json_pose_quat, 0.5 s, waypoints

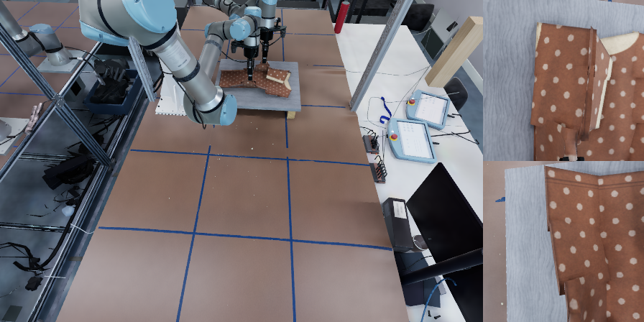R 388 -18 184, -1 -20 -98, 3 98 -20, 12. L 461 136 187, 0 -20 -98, -1 -98 20, 11. Camera 418 -1121 1002, -4 57 -82, 100 7 0
{"right": {"position": [0.388, -0.018, 0.184], "rotation": [0.002, -0.014, -0.995, 0.098], "gripper": 0.012}, "left": {"position": [0.461, 0.136, 0.187], "rotation": [0.101, 0.995, -0.005, -0.001], "gripper": 0.011}}

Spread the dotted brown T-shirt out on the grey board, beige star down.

{"right": {"position": [0.388, 0.024, 0.188], "rotation": [0.002, -0.011, -0.988, 0.155], "gripper": 0.000}, "left": {"position": [0.462, 0.177, 0.187], "rotation": [0.156, 0.988, -0.004, -0.002], "gripper": 0.000}}
